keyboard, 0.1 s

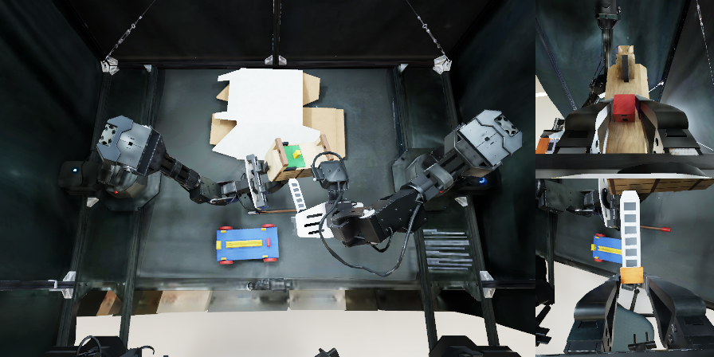R 82 723 135, -37 90 24, 92 32 21, 26. L 52 843 284, 94 -29 21, -21 0 98, 22. Camera 1022, 0 95 30, 100 0 0

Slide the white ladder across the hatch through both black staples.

R> a1 w3 x26 L> x22
